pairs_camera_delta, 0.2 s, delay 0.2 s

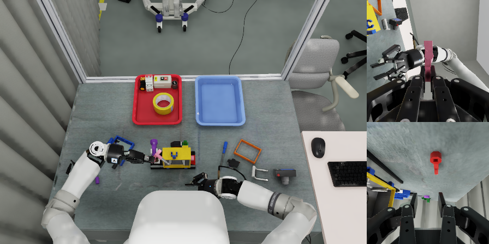R 18 291 1211, -76 18 63, -13 90 -42, 38. L -122 145 1087, 99 15 1, 6 -35 -94, 10. Camera 1292, 0 -49 -87

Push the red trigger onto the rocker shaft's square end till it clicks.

R: position x=+9 y=+30 z=+37 rotation rx=-5.5 ry=+7.8 rz=-13.0 grip=-1 | L: position x=+0 y=+0 z=+0 rotation rx=+0.0 ry=+0.0 rz=+0.0 grip=-10
